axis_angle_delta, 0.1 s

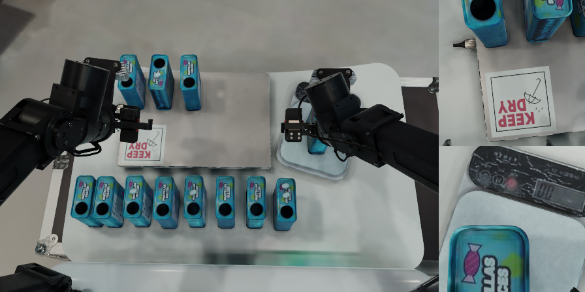R 342 -160 111, 50 0 -87, 0 -100 1, 85. L 312 224 180, 46 -4 -89, -10 -100 -1, 51. Camera 0 1 872, 36 5 -93, 3 -100 -4

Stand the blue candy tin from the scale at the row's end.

right position: 0.0 0.0 0.0; rotation: 0.50 -0.87 -0.02 0.1; gripper: 8.6
left position: 0.0 0.0 0.0; rotation: 0.53 0.81 -0.25 0.1; gripper: 5.1
